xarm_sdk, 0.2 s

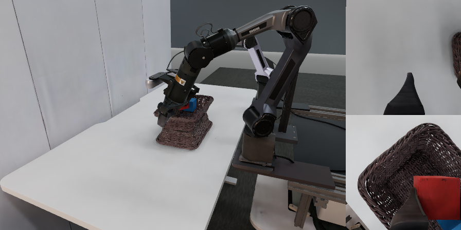R 315 125 172, 21 25 -94, 76 -64 0, 49. L 266 378 209, 43 -1 -90, -2 -100 1, 68. Camera -13 976 505, 36 -84 -40, -92 -39 -1
right.set_servo_cartesian([314.5, 125.2, 171.7, 180.0, -19.4, 49.9])
right.set_gripper_position(419)
left.set_servo_cartesian([266.4, 377.9, 208.8, 179.6, -25.2, -0.8])
left.set_gripper_position(582)

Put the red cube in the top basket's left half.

right.set_servo_cartesian([312.1, 135.9, 169.6, 180.2, -20.2, 49.6])
right.set_gripper_position(45)
left.set_servo_cartesian([271.2, 378.9, 217.4, 179.6, -26.4, -0.8])
left.set_gripper_position(584)
